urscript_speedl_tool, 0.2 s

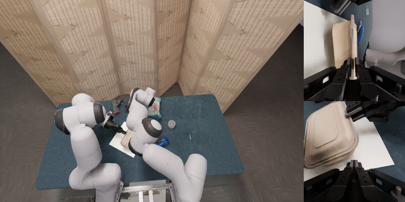R -131 1177 577, -44 69 -57, -79 1 61, 1. L -205 1140 482, 86 35 -37, 32 -94 -13, 7. Camera 1223, 1 82 57, 100 -1 0

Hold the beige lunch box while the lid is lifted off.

speedl(in_tool([0.001, -0.002, 0.017, 0.03, 0.01, -0.01]), a=5) # right
rq_move(254) # right
speedl(in_tool([0.000, -0.042, -0.005, 0.00, 0.00, 0.00]), a=5) # left
rq_move(255) # left
